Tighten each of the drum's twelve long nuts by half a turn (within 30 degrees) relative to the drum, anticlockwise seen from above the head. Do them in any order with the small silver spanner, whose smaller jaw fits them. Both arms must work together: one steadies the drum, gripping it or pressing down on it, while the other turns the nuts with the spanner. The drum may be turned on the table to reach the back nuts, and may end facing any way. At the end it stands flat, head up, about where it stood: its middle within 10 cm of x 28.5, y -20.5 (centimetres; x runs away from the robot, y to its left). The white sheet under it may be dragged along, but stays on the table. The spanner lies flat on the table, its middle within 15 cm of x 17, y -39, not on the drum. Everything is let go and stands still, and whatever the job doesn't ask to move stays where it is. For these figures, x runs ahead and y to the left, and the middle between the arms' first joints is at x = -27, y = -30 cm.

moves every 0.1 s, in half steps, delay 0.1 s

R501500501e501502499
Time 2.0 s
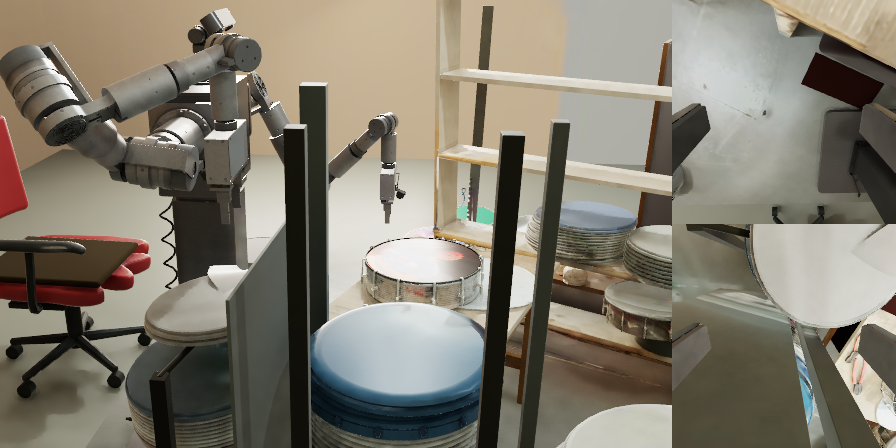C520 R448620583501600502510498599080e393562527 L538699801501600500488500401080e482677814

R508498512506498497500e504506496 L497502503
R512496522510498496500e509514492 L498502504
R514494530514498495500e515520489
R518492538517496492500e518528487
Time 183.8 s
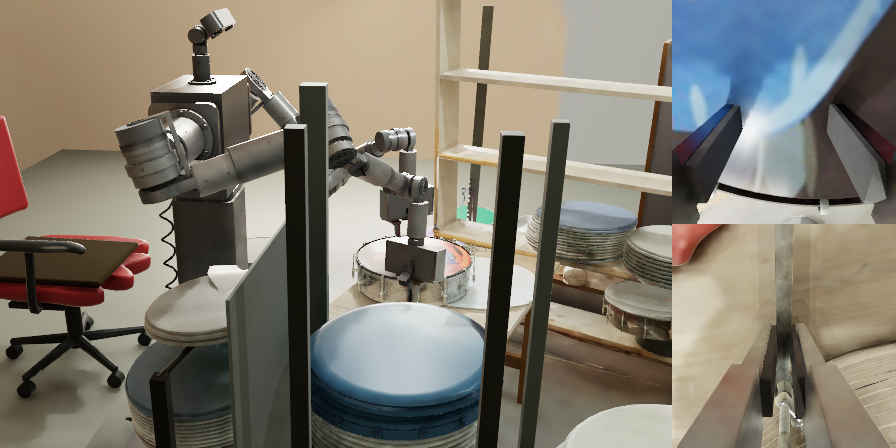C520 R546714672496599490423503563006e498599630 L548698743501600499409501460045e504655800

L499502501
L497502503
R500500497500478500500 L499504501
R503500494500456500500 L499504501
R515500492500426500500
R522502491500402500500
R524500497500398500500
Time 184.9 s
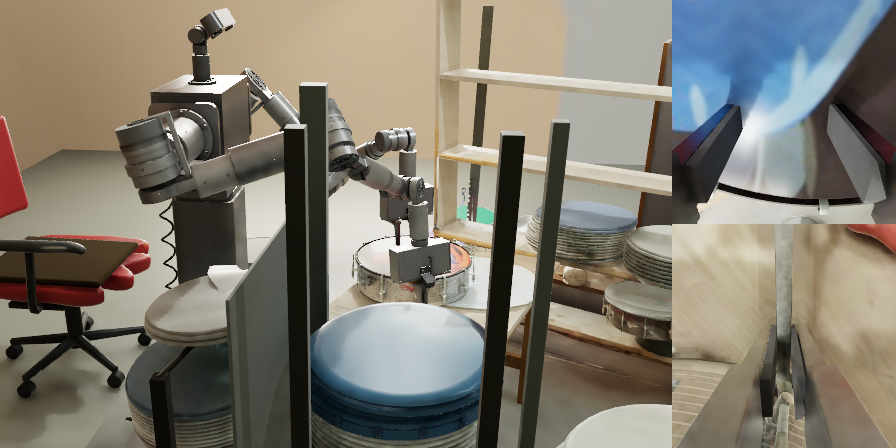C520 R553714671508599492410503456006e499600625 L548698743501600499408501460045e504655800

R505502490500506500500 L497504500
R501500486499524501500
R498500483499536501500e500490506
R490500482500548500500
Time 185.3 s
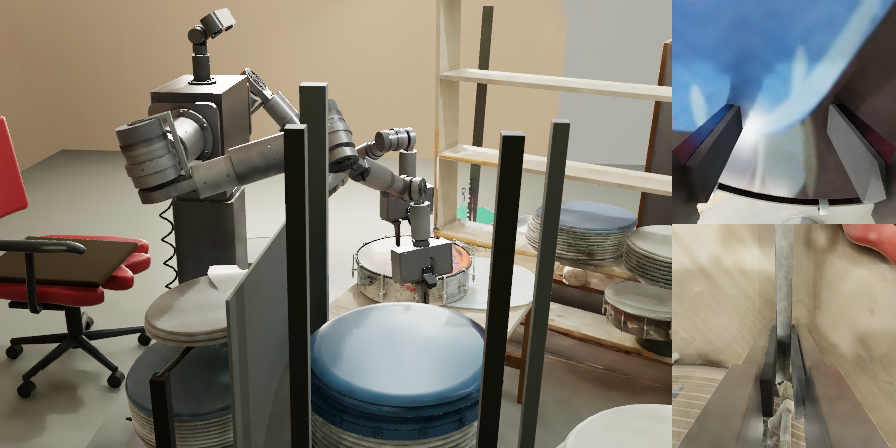C520 R553714669506599492407503463006e499600625 L548698743501600499409501460045e504655800

R481498482500560500500
R476498489500564500500
R475500496499568499500 L499504501
R477500504499560499500
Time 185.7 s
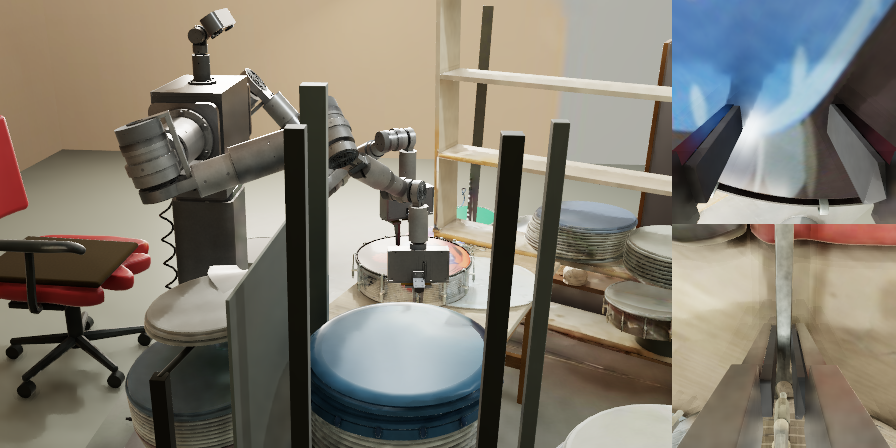C520 R548715667501600490401502510006e499598625 L548698743501600499409501460045e504655800

R481498512499552501500
R488498514499542501500
R494500514500532500500
R498500513500530500500
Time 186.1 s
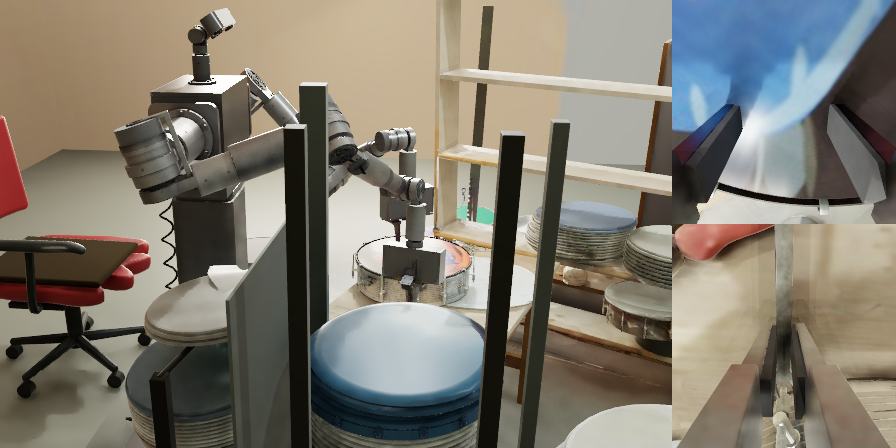C520 R545714669497599490411502546006e499597628 L548698743501600499409501460045e504655800

R499500514500528500500
R501500513500520500500
R502502509500512500500
R501502504500506500500e500512497
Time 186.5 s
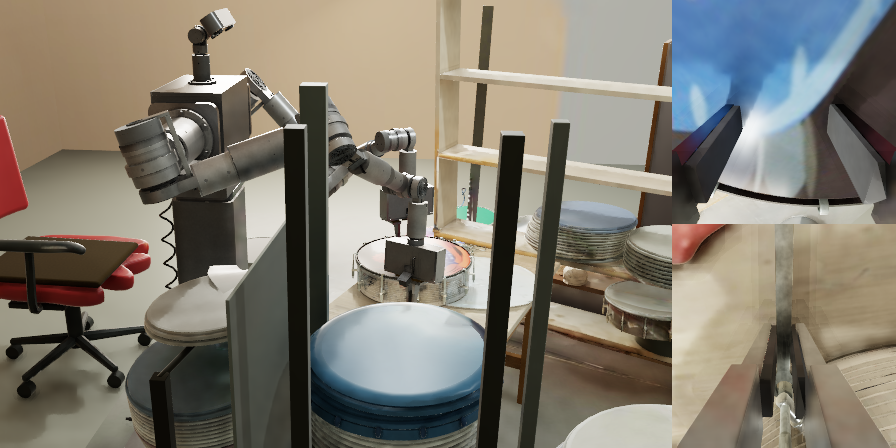C520 R545714672496599491421503562006e498598630 L548698743501600499409501460045e504655800

Re502508493
hold
hold
L499502501
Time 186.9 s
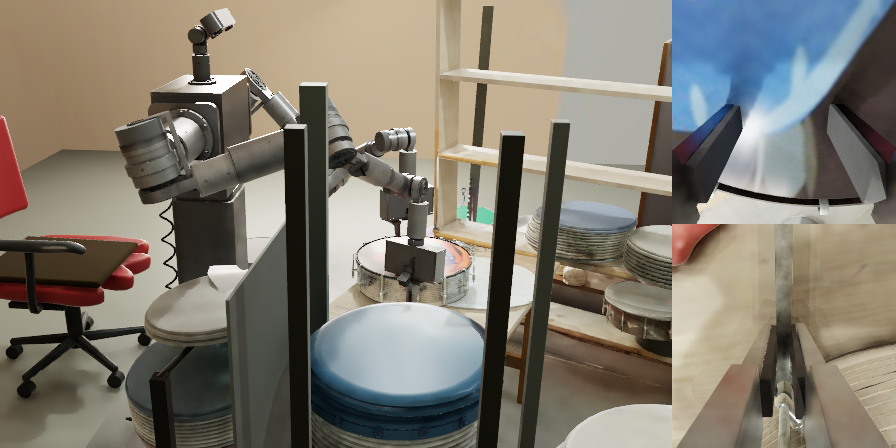C520 R545714672496599490422503563006e498599630 L548698743501600499409501460045e504655800

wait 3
R503500497499478499500 L499504501
R507500493499458499500
R516498491500428500500
R522500491501400501500 L497502500
R524500497500396500500
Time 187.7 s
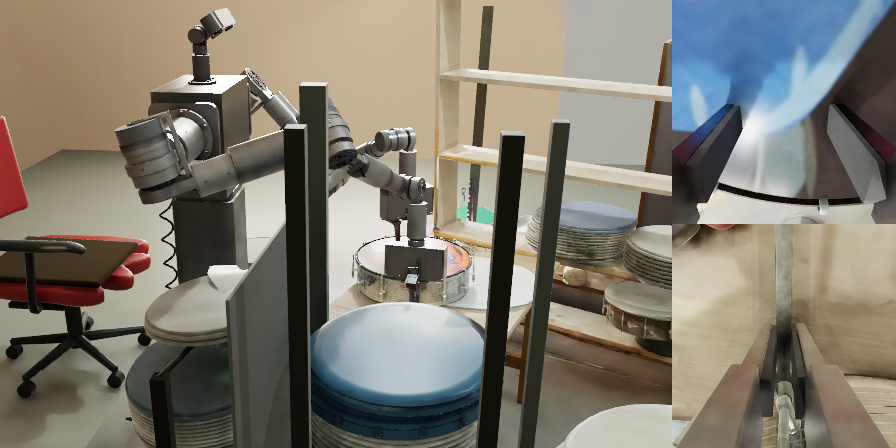C520 R548714670501599489403503522006e499600629 L548698743501600499408501460045e504655800

R525500501500398500500 L499504501
R520500504500424500500 L499504501
R511500503500450500500
R507500496500478500500
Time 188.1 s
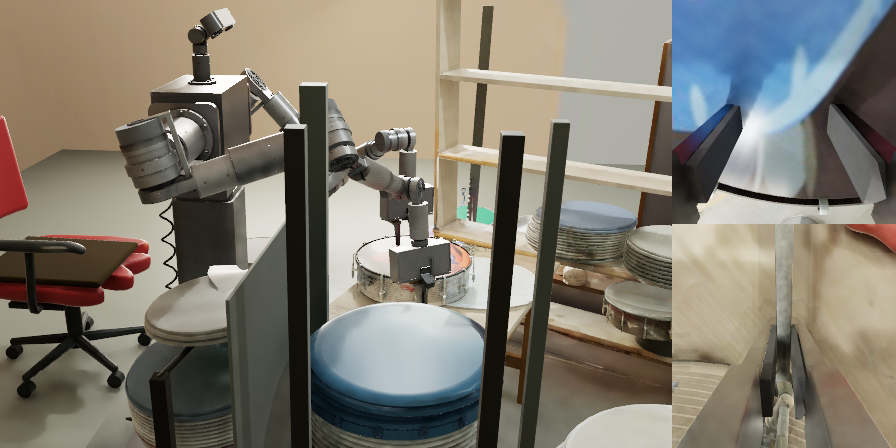C520 R553714671507599492410503456006e499600626 L548698743501600499408501460045e504655800

R506500489500504500500 L499504501
R508500485499512499500
R509500481497516497500 L499502501
R503498476493528495500 L499502501
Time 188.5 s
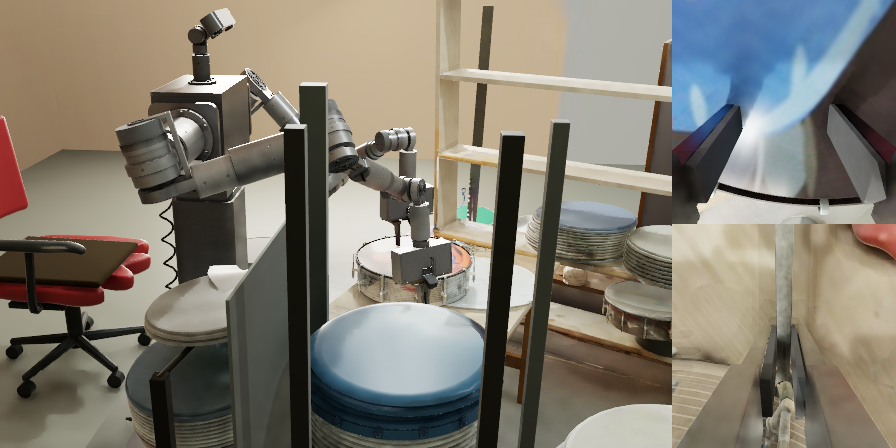C520 R554714669508599492410504457006e499600625 L548698743501600499408501460045e504655800

R494496478490542495500 L499504501
R489498485492536497500 L499504501
R490498492493528495500 L499504501
R494498497496514498500 L499504501
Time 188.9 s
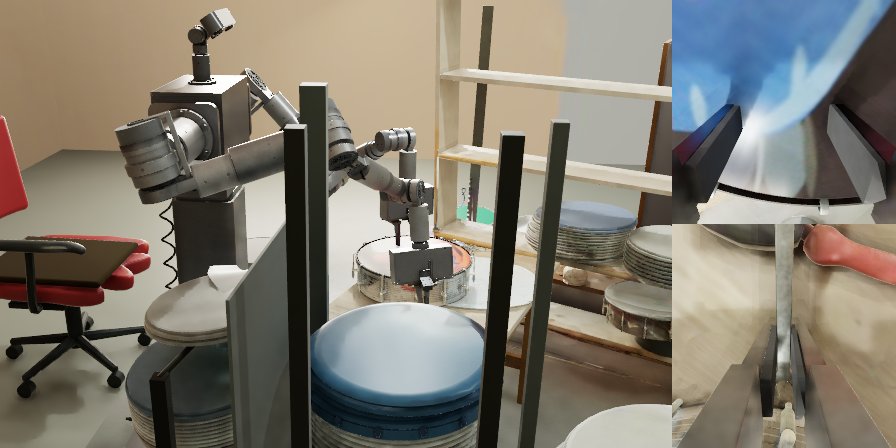C520 R553714665507598484402505483006e499600627 L548698743501600499408501460045e504655800

hold
hold
L497502503
L497502503
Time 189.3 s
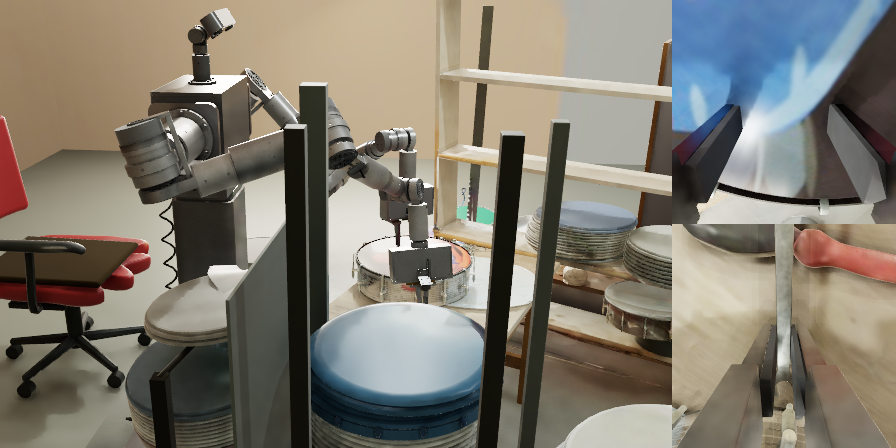C520 R552714665507598483401505486006e499599628 L548698743501600499408501460045e504655800

L499504501
L499504501
L499504501
L497492503
L494480503500498500500
L485476508497490500500
L475476511496482498500
L461484514494474497500
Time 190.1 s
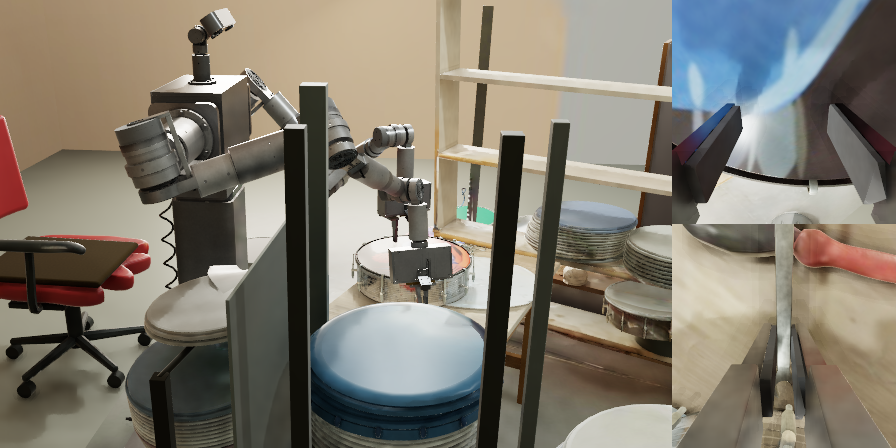C520 R552714665507598483401505486006e499599628 L545695745500600499411500454045e503656801

L450492513493470498500
L434500508493466498500
L426502502493462495500
L420506492492462494500
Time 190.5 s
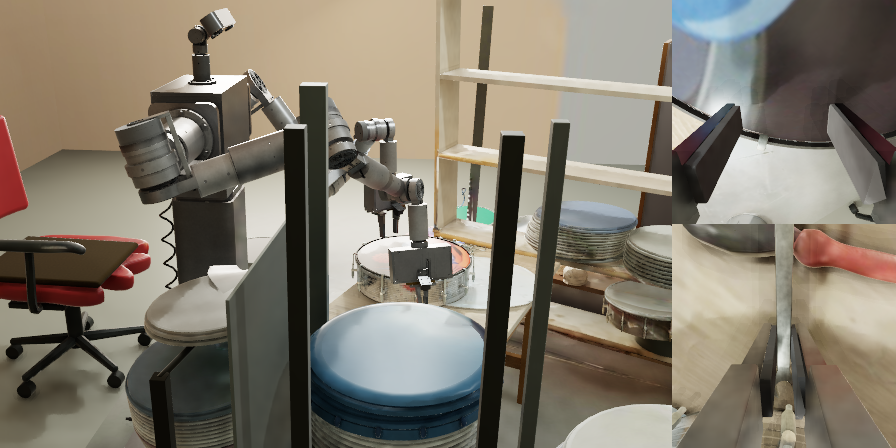C520 R552714665507598483401505486006e499599628 L534693748504600496426500433045e496665802

L416504479492462494500e453546486
L418504469493464495500e461534478
L425504465497468494500
L437506460497474494500
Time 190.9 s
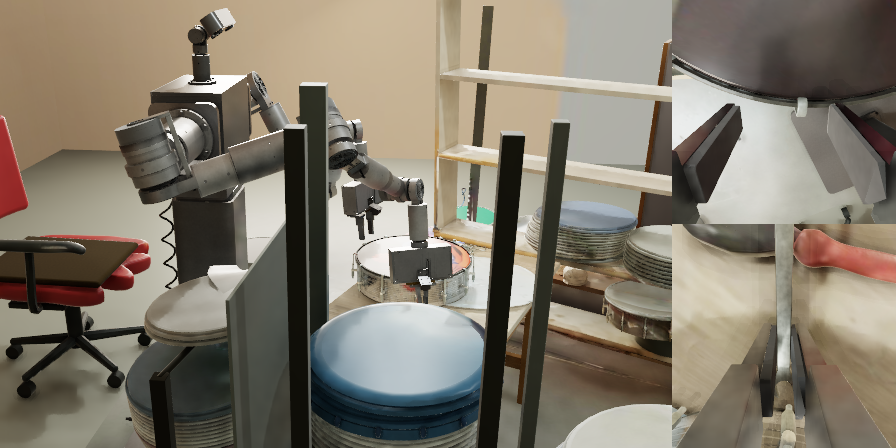C520 R552714665507598483401505486006e499599628 L518693744511599494450500413045e487674798

L447508456497478497500
L466508471499486499500e489506485
L481506482499494499500e504498504
L494504497
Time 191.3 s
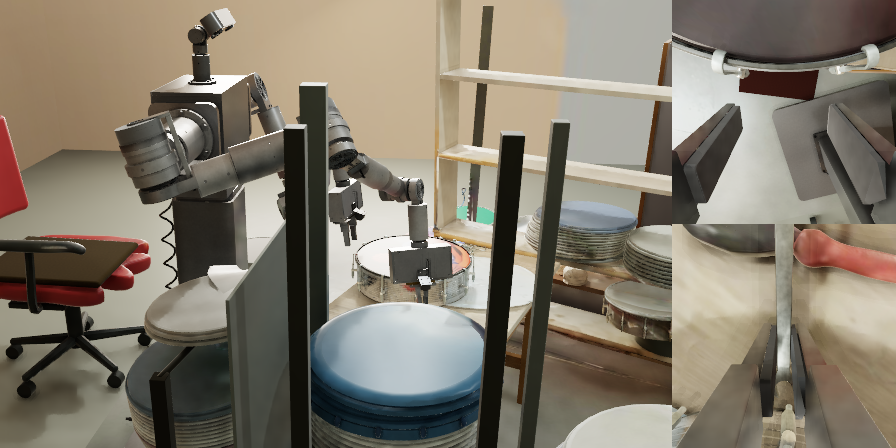C520 R552714665507598483401505486006e499599628 L508695737514599494463500407045e481678791

hold
hold
hold
L501504499
L503508494499500499500
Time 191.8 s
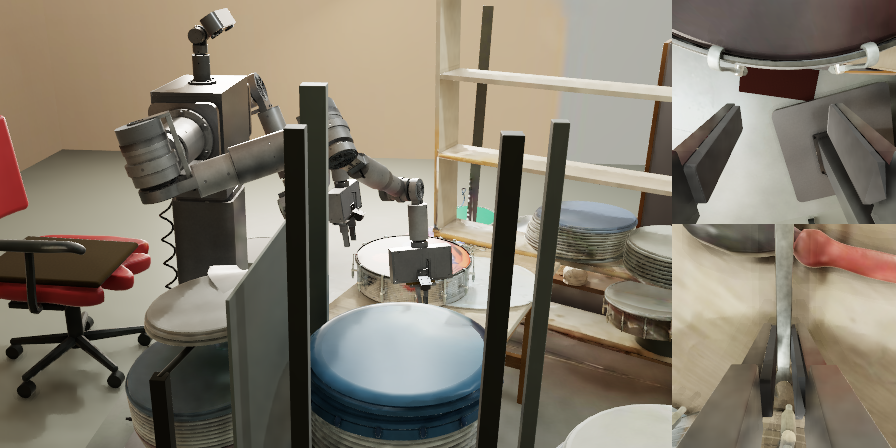C520 R552714665507598483401505486006e499599628 L508695737514599494464500407045e481678792

L503520494499498496500
L503530494499498493500
L504538499497500494500
L506542500497500494500
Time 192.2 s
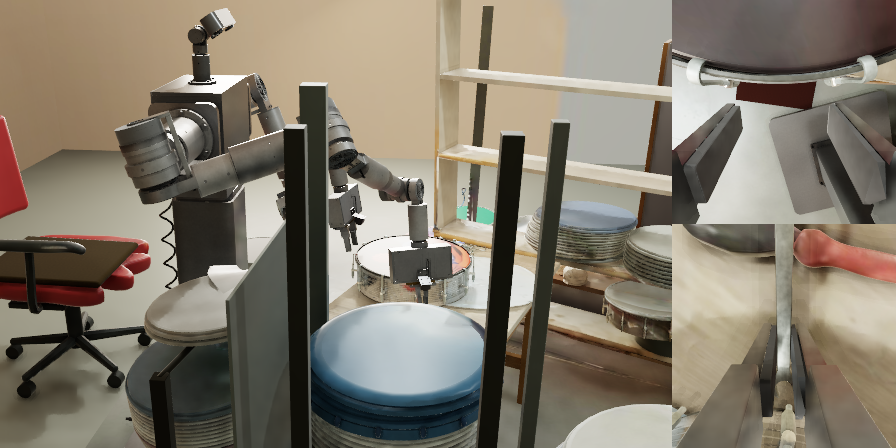C520 R552714665507598483401505486006e499599628 L509698735518598492464499407045e480679794

L511540501499500493500
L514538498500500494500e462524502
L513528499e457526488
L502520496499498499500
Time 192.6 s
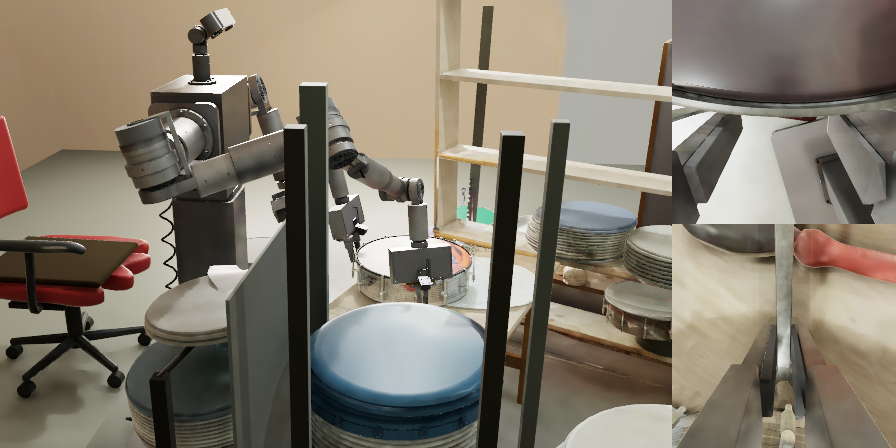C520 R552714665507598483401505486006e499599628 L512707735524597491464500407045e475683799

L500510497
L499504501e489506497
Le492504494
hold
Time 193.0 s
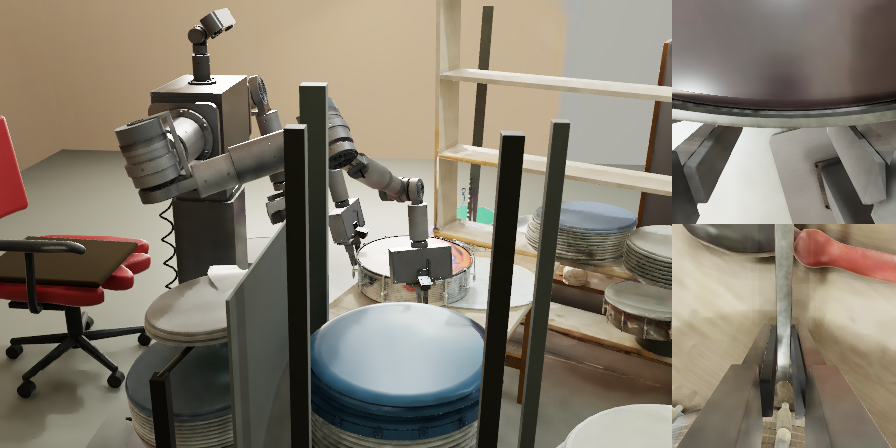C520 R552714665507598483401505486006e499599628 L513708734525596490465500406045e472685798

hold
L499502501500500500535
L500500500500500500535
L500500500500500500516
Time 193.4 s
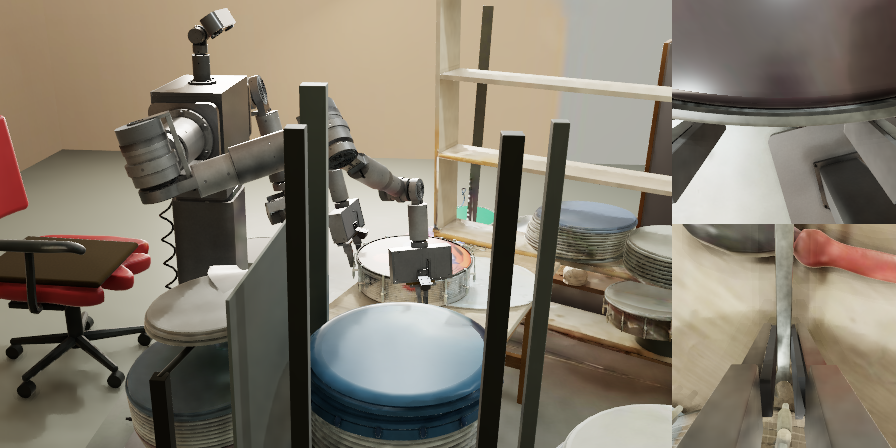C520 R552714665507598483401505486006e499599628 L512708734525596490465499406063e471685797

L500500500499500501516
L500500500500500500516
L500500500500500500516
L500500500500500500516
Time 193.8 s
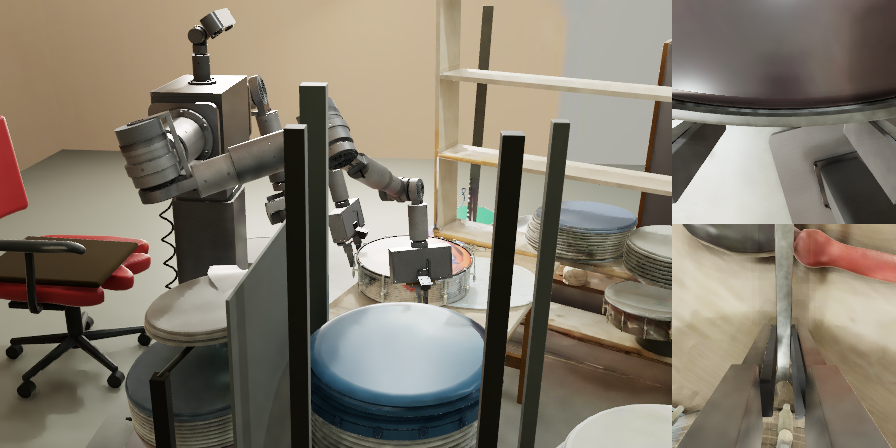C520 R552714665507598483401505486006e499599628 L513708734525596490465499406063e471685797

L500500500500500500516
L499500499500500500516
L500500500500500500516
L500498500503500500516
L499494499506500497516
L500494503506504497516e488504481
L504494507506508497516e485506484
R486500496496510498500 L503494516504516499516
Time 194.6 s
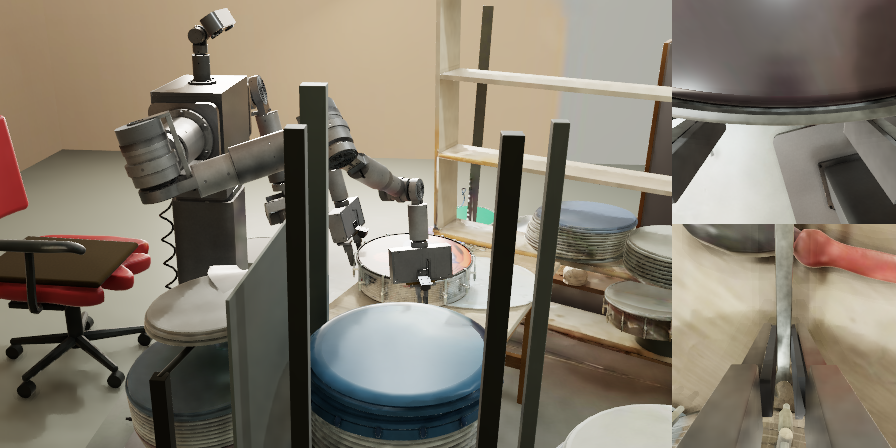C520 R552714665507598483401505486006e499599628 L513707734526596493464503407063e471685796

R469498493493520498500 L510494526504526499516
R441496500493536498500 L522496542504534499516
R418496504490550498500 L529494550503536500516e506498546
R398498522494560500500 L538496557506540500516e507494550
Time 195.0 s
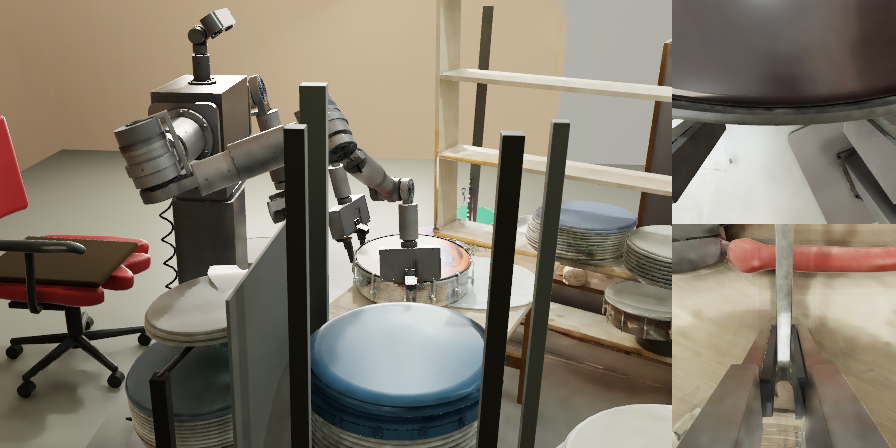C520 R543714664503597477401506510006e498595630 L515707740524596490446505416063e473684803

R388500540501570499500e498480504 L541496555503542503516
R387498556503574500500e497486506 L555494558503548500516
R386498573506580500500 L561494558503550500516
R404500584507576496500 L569494556504550502516
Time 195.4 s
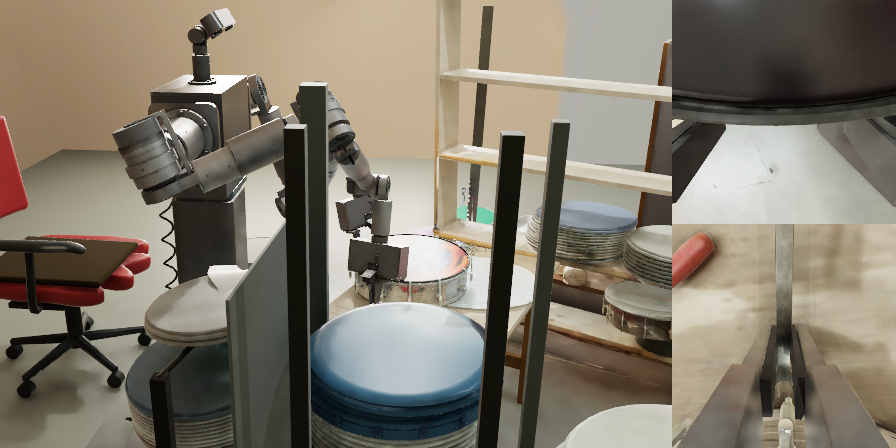C520 R518714674490597479422506563006e497591633 L524706751517597483419504441063e478680816

R416500592507572493500 L577492549506552500516
R433502590509564492500 L580492541506550500516e553444538
R449504584510554491500 L582490531504550502516
R466504561506538492500 L578490518501548501516
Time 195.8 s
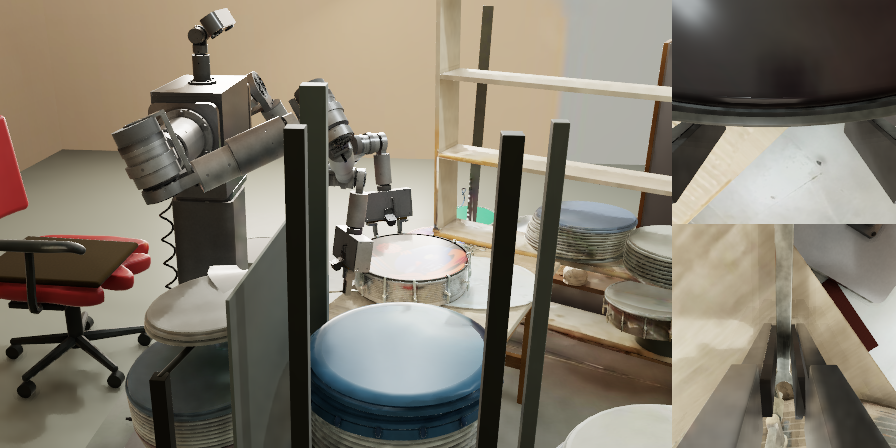C520 R503713693489599491467505594006e497592636 L539706759508598480403503478064e488669827

R477502543504524496500 L577492514503548500516
R489502524503512497500 L570494506504542502516
R497502506 L567494499501540501516
L557500494499534501516
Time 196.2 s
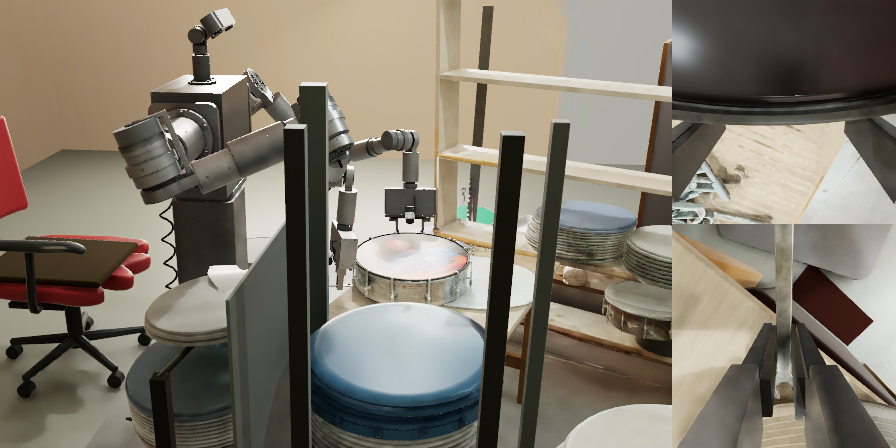C520 R500714701492600496482503598006e497596636 L554705761499598480401502513064e499657827

L548506494497530503516
L536512495496522504516
L526512493496516504516
L513510496498508504516
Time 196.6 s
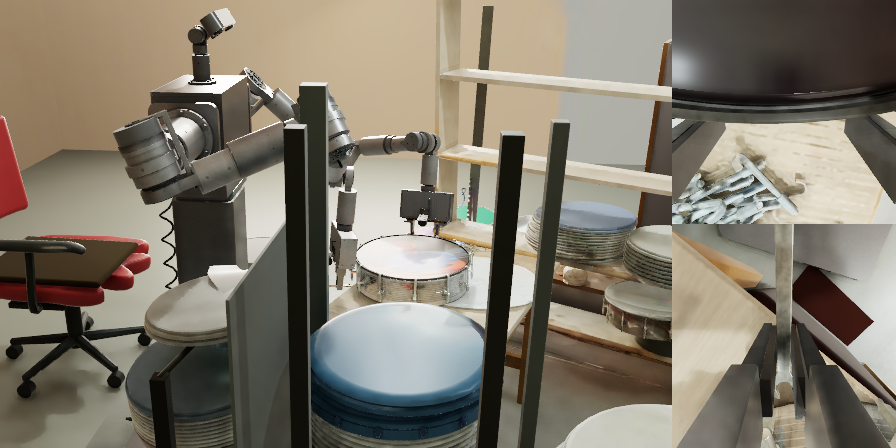C520 R499714701492600496482503598006e497596636 L564707760493597477406502534064e505650823

L504506499499502501516
L500504500499500501516
L499502501501500501516
L500500500500500500516
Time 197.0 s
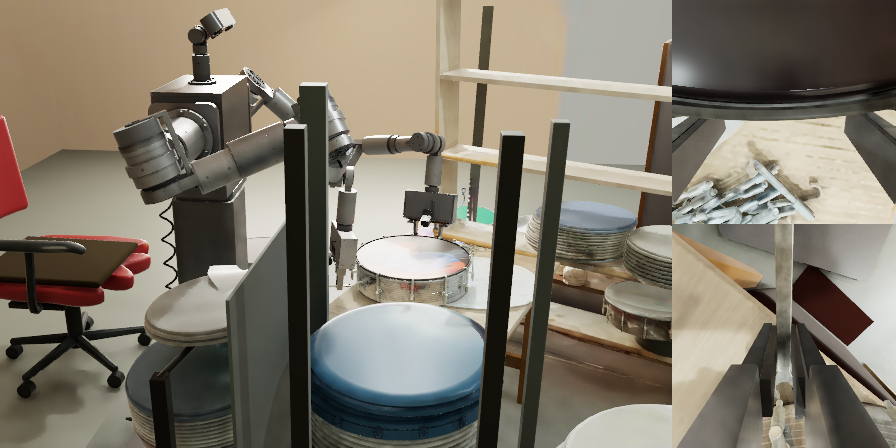C520 R499714701492600496482503598006e497596636 L565708759492597475407502537064e506648821

L500500500500500500516
L499500501501500501516
L499500499501500501516
L500500500500500500516
L500500500500498500516
L499502501501498501481
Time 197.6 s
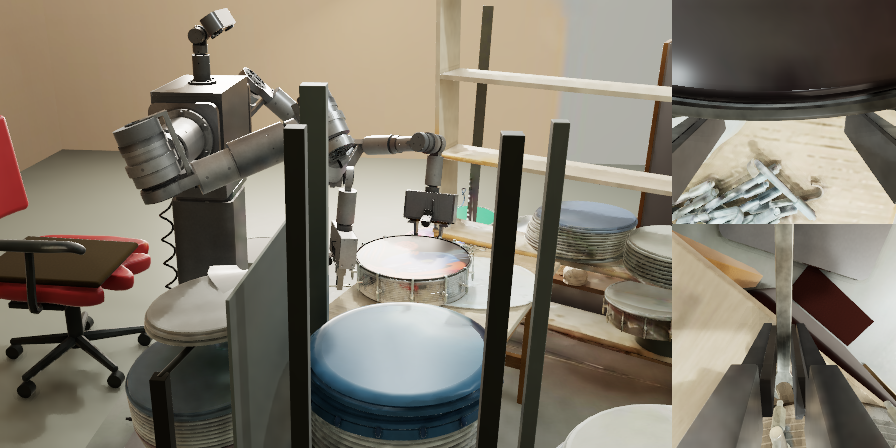C520 R499714701492600496482503598006e497596636 L565708759492597476407502537064e506648821

L497502500501500501481
L499500499500502500490
hold
hold
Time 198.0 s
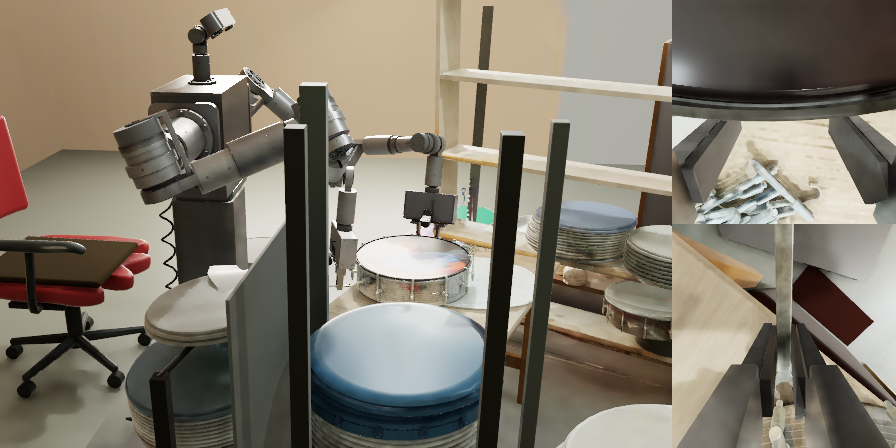C520 R499714701492600496482503598006e497596636 L565708759492597476407501536046e507648821

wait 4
L504490507
L506480513504500499500
L506466516507500496500
L508456515507500496500
L506454513507500496500
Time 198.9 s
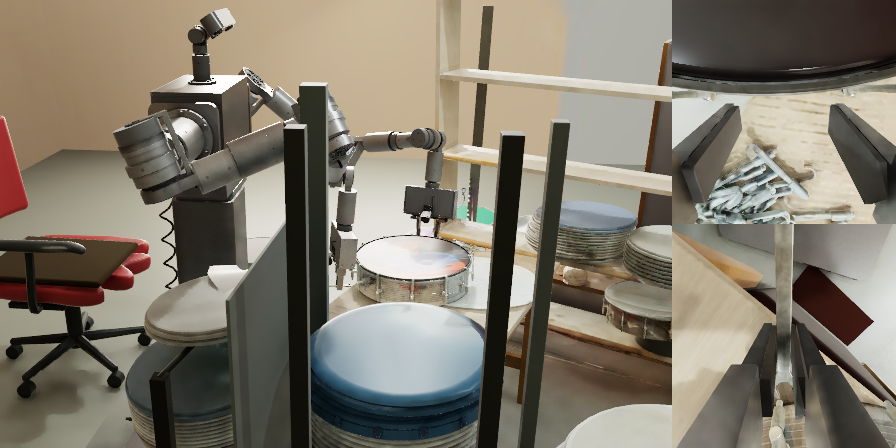C520 R499714701492600496482503598006e497596636 L565704761492597479407500537046e508646821

L507454510507498496500
L500462506506494497500
L494468500506490497500
L477484486507478499500
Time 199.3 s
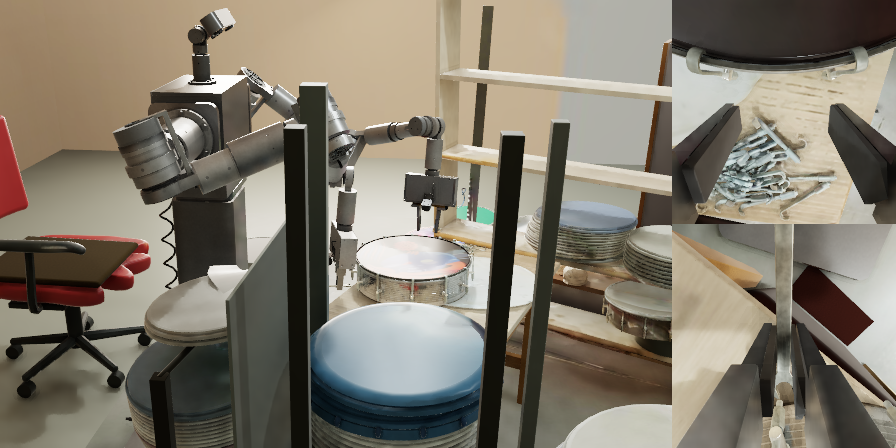C520 R499714701492600496482503598006e497596636 L566695763494599484406500533046e509643821

R501500499 L460494474510466499500
R506500497 L450502459510456499500
R507500496 L447502448508450500500
R507500496 L452506444508450500500
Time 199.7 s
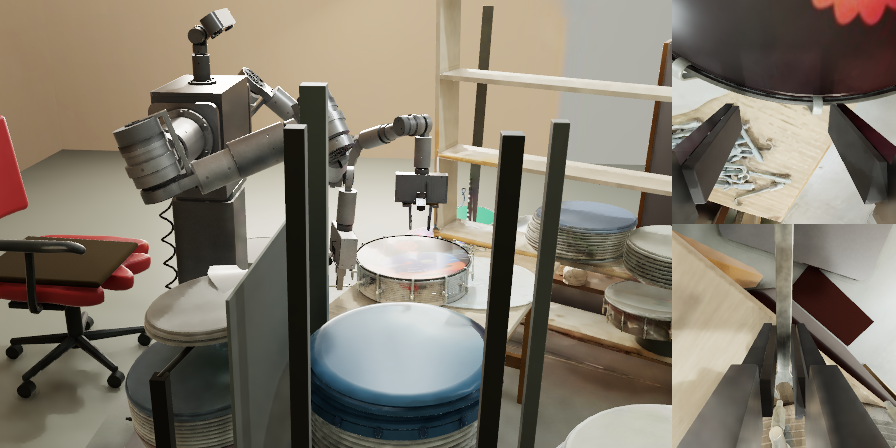C520 R500714701492600496482503598006e497596636 L558693758499600491400499502046e508647817

R509500498 L456512440510450502500
R509500498 L466518444508458500500
R507500496 L476520449506466500500
R506500497e498490504 L485516468504478502500e488518457
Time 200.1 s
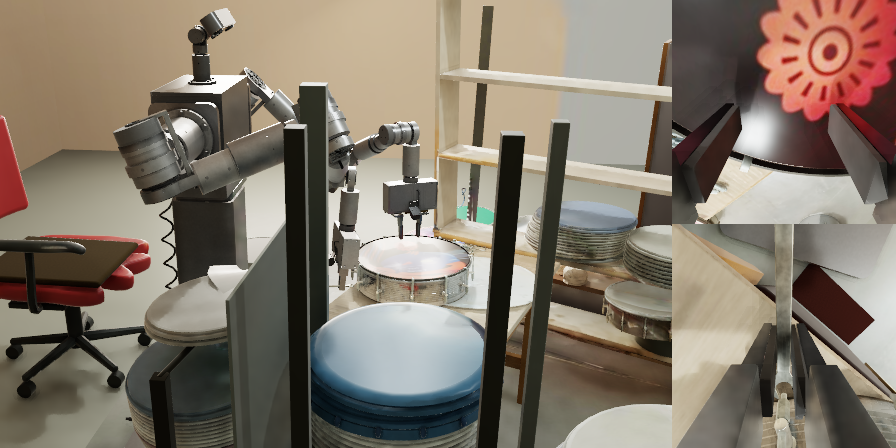C520 R501714701492600496482503598006e497596636 L550695747501600498406500466046e506652806

R504500499e498488504 L491512481501492501500e491512473
L495506491
hold
hold
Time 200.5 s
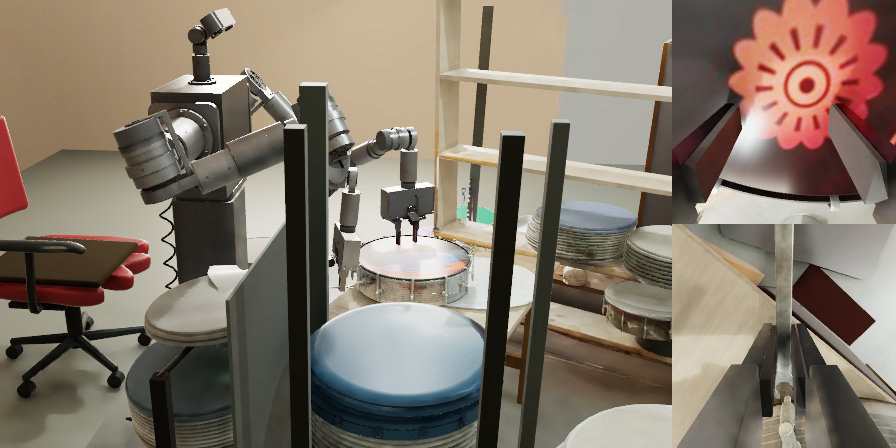C520 R501715700491599496482503598006e497596636 L548697744501600499408500460046e504654801

hold
L500502500500500500506
L500502500500500500506
hold
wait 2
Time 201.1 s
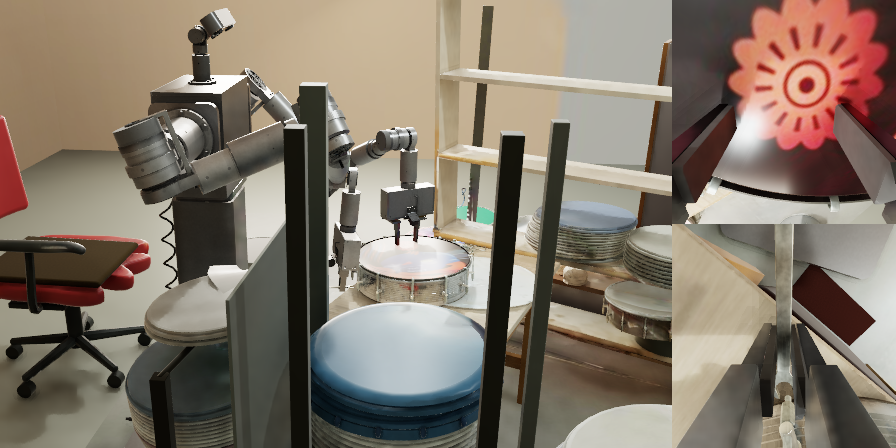C520 R501715700491599496482503598006e497596636 L548697744500600499408500460052e504654801

hold
L500504500
L500506500
L499504501
L496502501
L496502501
L496504501
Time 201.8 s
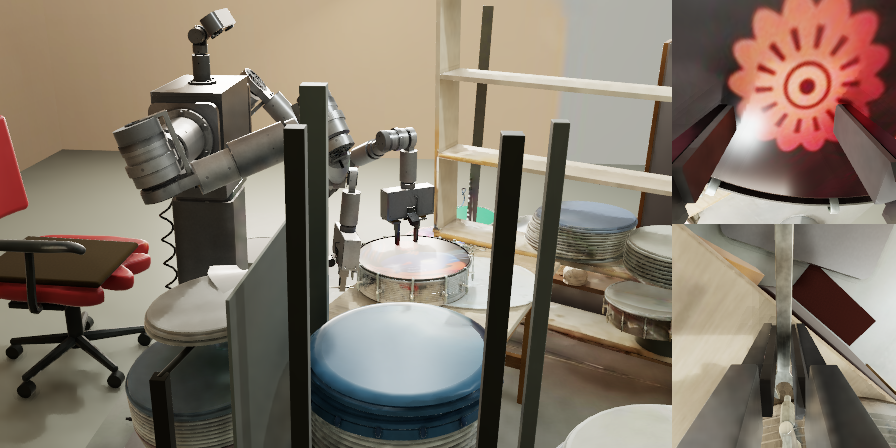C520 R501715700491599496482503598006e497596636 L548698744501600499408500460052e504655801

L496504501
L494502503
L497502503
L499504501
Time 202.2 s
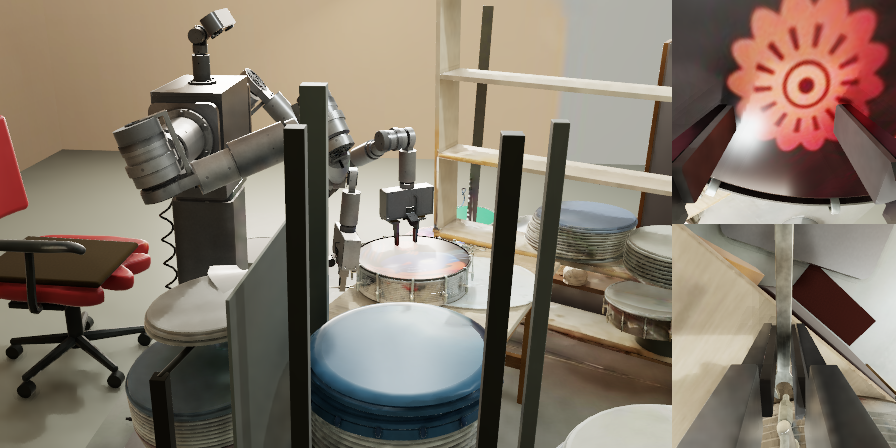C520 R501715700491599496482503598006e497596636 L548698744501600499408501460052e504655801

L497504500
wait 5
L499504501
L499504501
L497504500
L497504500
R501500499
R504498499
R506498500
R504500502501500501500
R504500504500510503500
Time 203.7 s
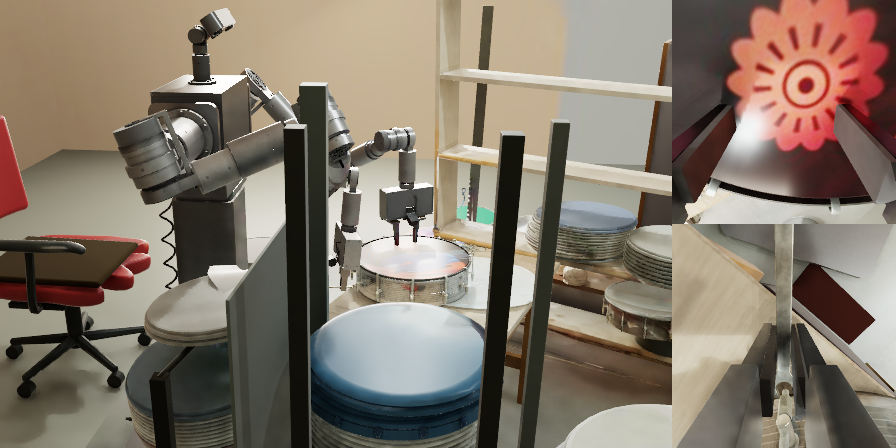C520 R502714700491600496482502598006e497596636 L548698744501600499408501460052e504655801

R505500506499520501500
R508500509500526500500
R508500512500530500500
R509500510500530500500
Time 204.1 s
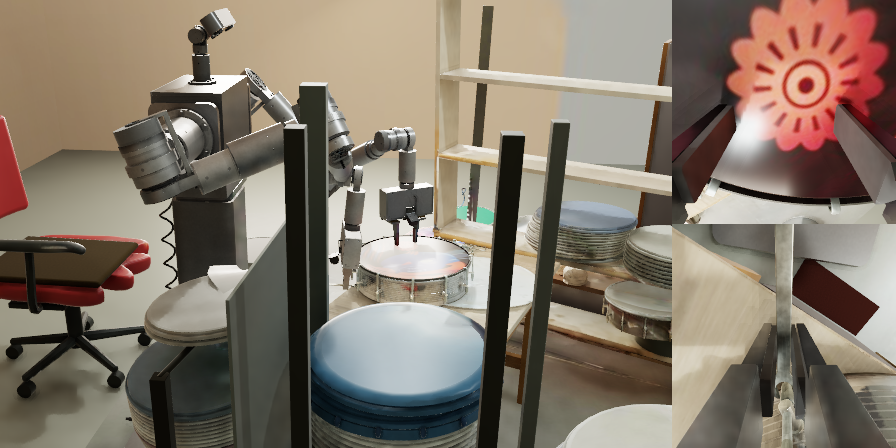C520 R504714702490599497498503600006e497597636 L548698744501600499408501460052e504655801

R511502509501530499500
R512500505501522499500
R511500501500512500500
R508500500
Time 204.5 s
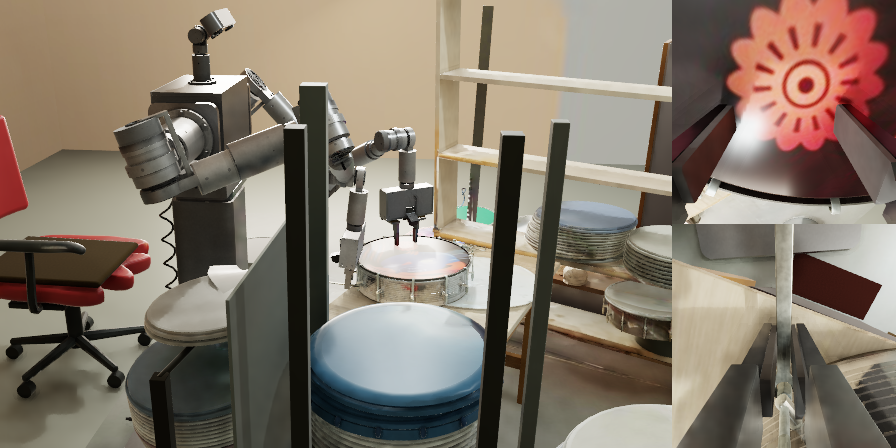C520 R505714703489599499517503598006e497598636 L548698744501600499408501460052e504655801

hold
hold
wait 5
R499500496500478500500
R496500493500458500500
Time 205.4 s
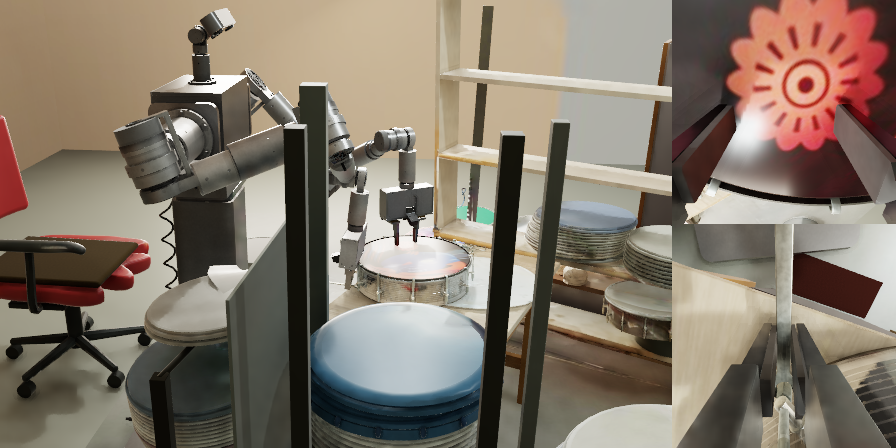C520 R506714703489599499519503598006e497598636 L548698744502600499408501460052e504655801

R499500484500430500500
R503500476500404500500
R507500478500402500500
R514500479500400500500
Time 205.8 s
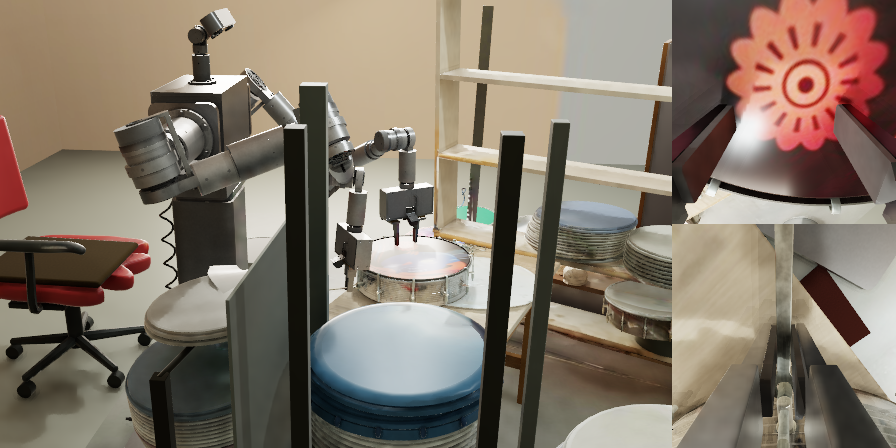C520 R506715699491599494465503594006e497599636 L548698744502600499408501460052e504655801

R512500486501424501500e498486504
R509500492501450501500e497482506
R505498490499480499500
R496500493499506499500
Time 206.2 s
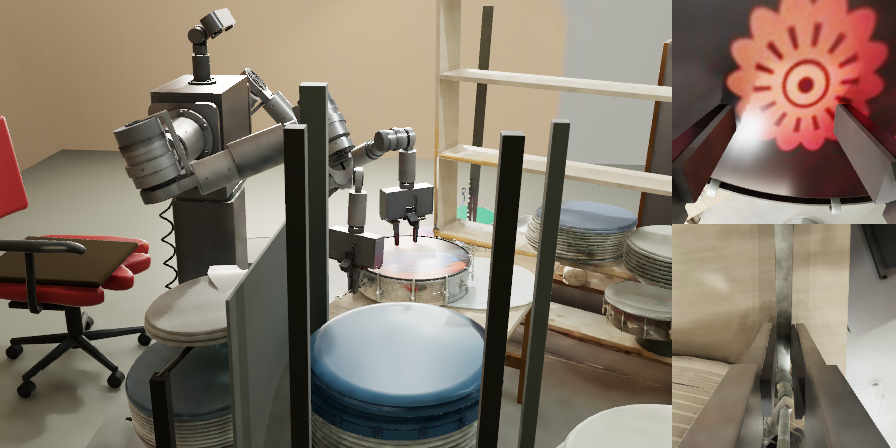C520 R508714696496599490418502557006e497597636 L548698744502600499408501460052e504655801

R490500492500524500500
R483500493500536500500
R480498502500548500500e497480506
R478498509500560500500e497482508
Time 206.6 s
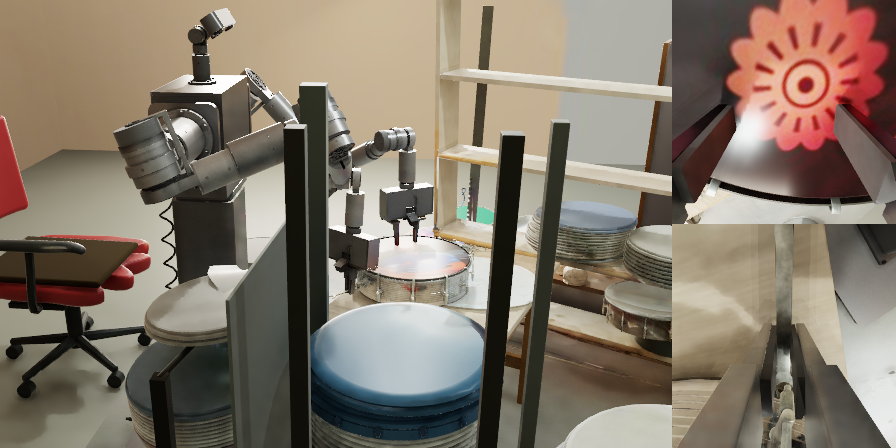C520 R506714695494599492433502574006e497596635 L548698744502600499408501460052e504655801

R484498518500564500500
R486500523500566500500
R495500524500560500500
R502500523500554500500
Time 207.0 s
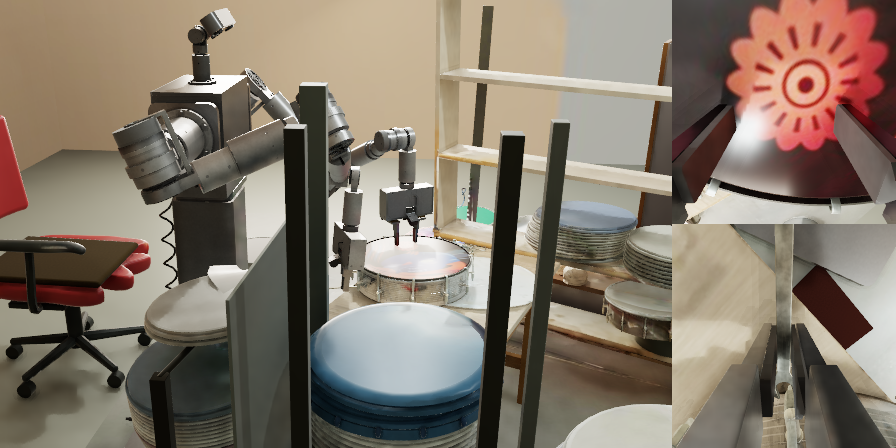C520 R503714699491600495477503597006e497594636 L548698744502600499408501460052e504655801

R505502517500544500500
R506502513501532501500
R511500509500530500500
R512500508500528500500
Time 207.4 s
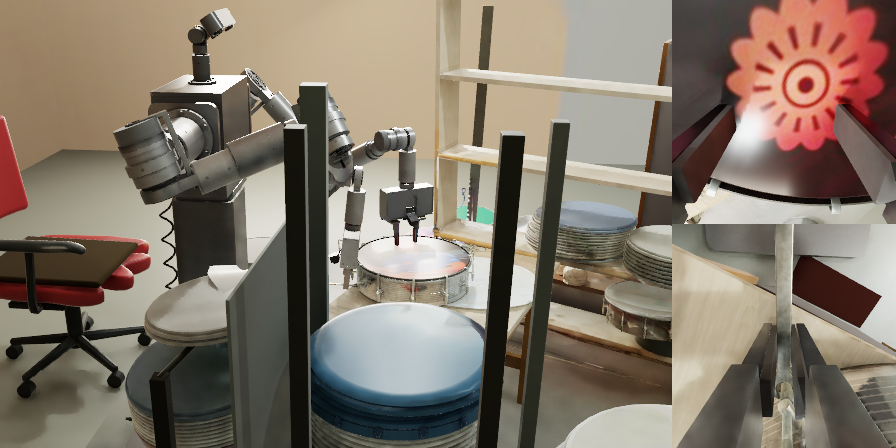C520 R505714702490599498508503600006e497597636 L548698744502600499408501460052e504655801

R510500505500520500500
R510500502500514500500
R506500500500506500500
L499502501
